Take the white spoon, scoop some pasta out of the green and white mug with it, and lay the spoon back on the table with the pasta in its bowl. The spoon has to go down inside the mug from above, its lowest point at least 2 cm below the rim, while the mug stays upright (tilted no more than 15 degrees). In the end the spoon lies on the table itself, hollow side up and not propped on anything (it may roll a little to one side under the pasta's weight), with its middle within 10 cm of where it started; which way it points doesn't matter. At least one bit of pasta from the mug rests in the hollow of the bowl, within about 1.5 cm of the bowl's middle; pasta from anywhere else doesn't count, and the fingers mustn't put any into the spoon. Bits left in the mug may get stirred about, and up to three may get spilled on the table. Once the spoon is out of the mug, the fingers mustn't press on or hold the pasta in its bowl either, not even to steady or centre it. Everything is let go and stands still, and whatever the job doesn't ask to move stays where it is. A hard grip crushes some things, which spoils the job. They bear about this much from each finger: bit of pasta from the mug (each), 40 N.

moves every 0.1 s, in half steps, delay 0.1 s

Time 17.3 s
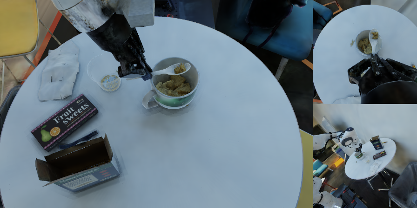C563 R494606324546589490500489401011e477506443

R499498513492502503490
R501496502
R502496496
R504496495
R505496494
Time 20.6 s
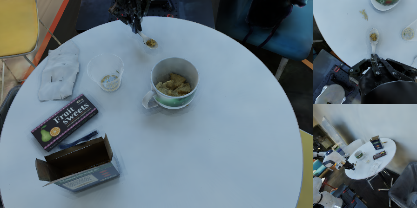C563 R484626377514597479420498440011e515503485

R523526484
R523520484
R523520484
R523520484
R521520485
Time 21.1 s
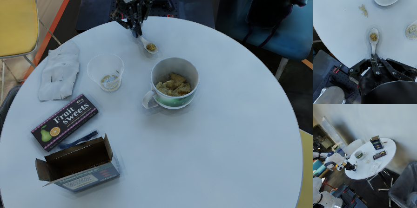C563 R484630377514597480420499441011e513501481

R521518485
R521512485
R521508485
R521504485
R521502485
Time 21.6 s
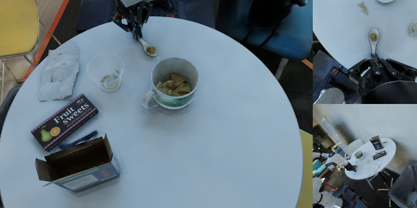C563 R484632377514597480419499441011e511501479

R521502485
R521502485
R521500485
R518500488
R512500492
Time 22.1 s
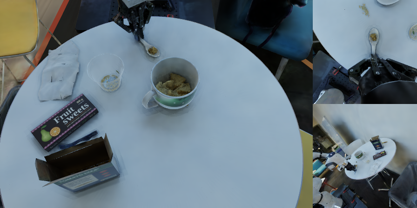C563 R486632376514597479420499440011e510501479

R505500494
hold
hold
hold
hold
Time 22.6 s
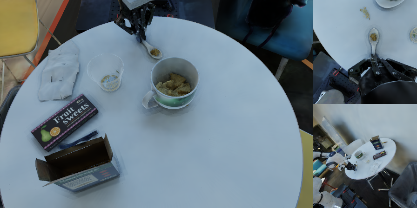C563 R487632375516597480420500440011e509500478

R498500504
R498500504500502500518
R498500504500502500518
R498500504500500500518
R498500504500500500515
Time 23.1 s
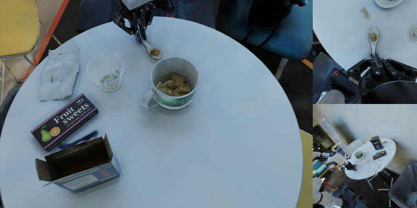C563 R487633375516597480420501440018e509500477

R498500504498500501506
hold
hold
hold
hold
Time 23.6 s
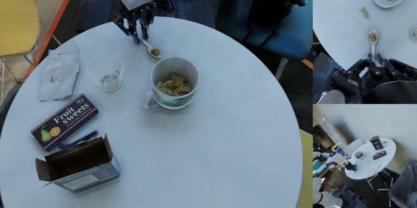C563 R487633375516596479419501441028e509500477

hold
hold
hold
R499486503
R498472501
R497446502501498502516
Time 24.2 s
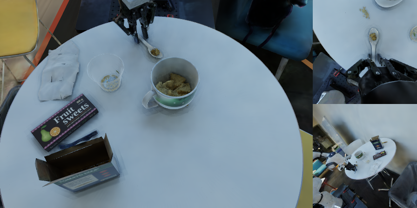C563 R487632375516596479419500441028e510501479

R496424505502498499516
R494398509503498501531
R491380508501500502522
R495404506501502502515
R498436504501502502506
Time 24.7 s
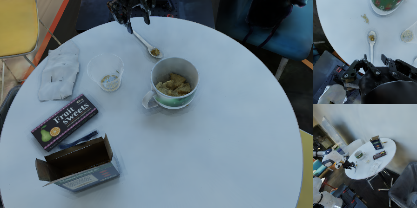C563 R486618376517596478420500439063e516503488

R501466504
R499484503506504501500
R498492504507504500500
R497492502507504500500
R497492499
